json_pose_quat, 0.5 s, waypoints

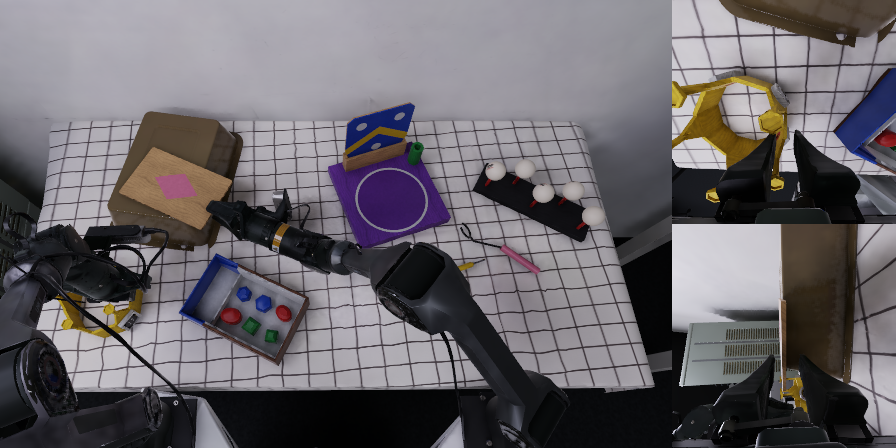R 371 218 91, 41 91 -7, -3 -6 -100, 28. L 212 375 76, -1 0 -100, 4 -100 0, 21. Camera 0 3 850, 41 -2 -91, -1 -100 1
{"right": {"position": [0.371, 0.218, 0.091], "rotation": [0.668, -0.715, 0.153, -0.142], "gripper": 0.028}, "left": {"position": [0.212, 0.375, 0.076], "rotation": [0.000, 1.000, 0.021, -0.003], "gripper": 0.021}}

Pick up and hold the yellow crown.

{"right": {"position": [0.364, 0.192, 0.093], "rotation": [0.667, -0.714, 0.157, -0.143]}, "left": {"position": [0.214, 0.375, 0.059], "rotation": [-0.002, 1.000, 0.017, 0.002]}}
